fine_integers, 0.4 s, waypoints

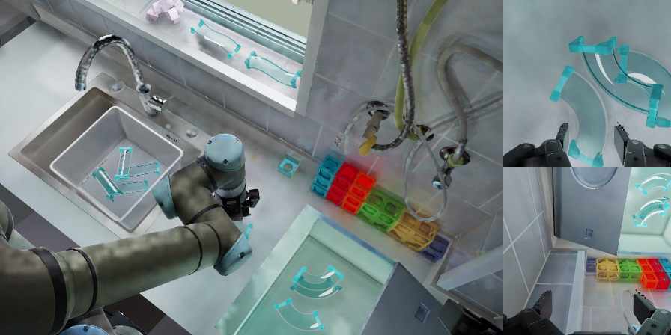R 377 -285 628, 48 -3 -87, 1 100 -3, 88. L 438 197 240, 0 -1 -100, -68 74 0, 52. Camera 166 -47 1156, 39 27 -88, 56 -83 0
37666,-28541,62844,-42,26349,-469,8757,43771,19734,24029,11372,-29269,85,5214

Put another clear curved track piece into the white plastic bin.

37666,-28543,62848,-42,26348,-470,8760,43779,19731,21914,11348,-29259,79,5220
